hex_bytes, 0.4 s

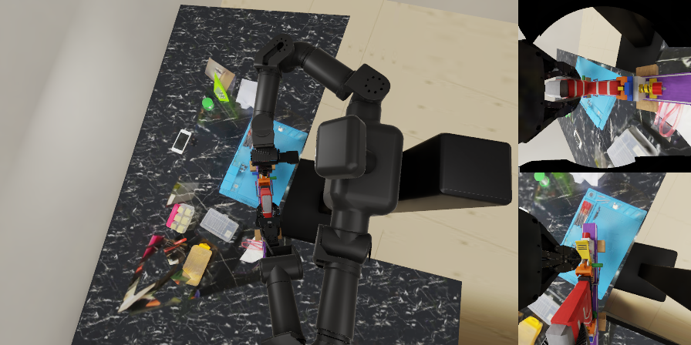R 22 1086 215, 0 100 0, 8 0 -100, 0. L 34 1073 62, -5 78 62, -100 0 -8, 46. Camera 1259, 0 98 19, 100 0 0

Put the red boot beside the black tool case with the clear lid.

80B7807988028077FEFFF7EE7F87D7801793818FFF
